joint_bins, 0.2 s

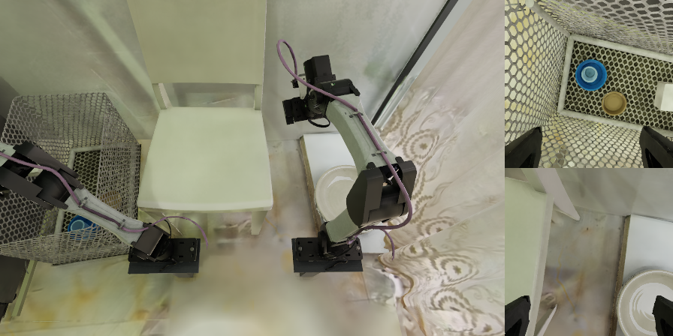R joints 12 88 81 -54 0 0, 370 -168 546, 48 11 -87, 22 -98 0, 83. L joints 65 128 123 -74 -12 -43, 166 698 475, -11 26 -96, 94 34 -2, 66. Camera -172 -3 1232, 46 -2 -89, -1 -100 2

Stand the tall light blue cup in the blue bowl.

128 128 128 128 128 128 239 128 128 128 128 128 128 191
